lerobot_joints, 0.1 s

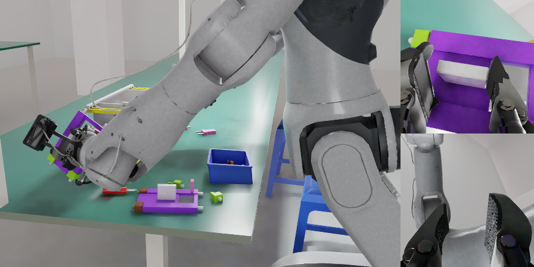R joints -44 -61 17 -74 63 19 72, 252 61 217, -46 89 6, -62 -27 -74, 32. L joints 49 -44 -18 -55 -18 -46 8, 523 281 131, 78 -61 -12, -30 -54 79, 44. Camera -28 1159 452, 25 -92 -29, -97 -26 0
{"right_j1.pos": -43.9, "right_j2.pos": -61.3, "right_j3.pos": 17.1, "right_j4.pos": -74.0, "right_j5.pos": 63.3, "right_j6.pos": 19.3, "right_j7.pos": 71.8, "right_grip.pos": 27, "left_j1.pos": 49.3, "left_j2.pos": -43.7, "left_j3.pos": -17.7, "left_j4.pos": -54.7, "left_j5.pos": -17.7, "left_j6.pos": -45.8, "left_j7.pos": 8.0, "left_grip.pos": 37}

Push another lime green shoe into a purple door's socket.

{"right_j1.pos": -44.0, "right_j2.pos": -61.4, "right_j3.pos": 17.3, "right_j4.pos": -73.9, "right_j5.pos": 63.1, "right_j6.pos": 19.4, "right_j7.pos": 72.0, "right_grip.pos": 28, "left_j1.pos": 48.6, "left_j2.pos": -54.0, "left_j3.pos": -22.5, "left_j4.pos": -48.8, "left_j5.pos": -43.3, "left_j6.pos": -36.6, "left_j7.pos": -7.2, "left_grip.pos": 0}
